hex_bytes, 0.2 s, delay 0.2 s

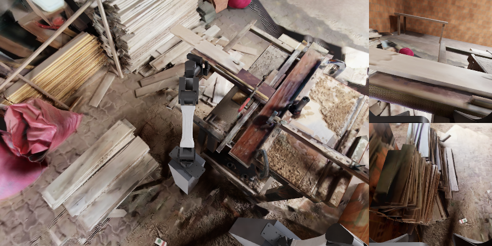R 208 821 -382, -51 64 -57, -74 1 67, 74. L 118 1043 872, 55 14 82, 83 -17 -53, 74. Camera 1054, -1 91 41, 100 1 0

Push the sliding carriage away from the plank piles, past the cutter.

8008008008008008000008218429588087F67F9016
